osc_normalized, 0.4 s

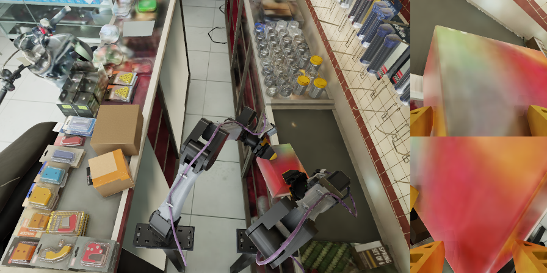R 197 -263 73, 60 23 -76, -61 -48 -63, 51. L 343 -219 49, -27 -87 -40, -81 -3 59, 73. Camera -178 43 926, 55 1 -83, 5 -100 2

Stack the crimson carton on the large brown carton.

[0.047, 0.145, 0.121, -0.048, -0.038, 0.168, -0.07, 0.009, 0.214, 0.110, 0.052, 0.000, 0.171, -0.54]
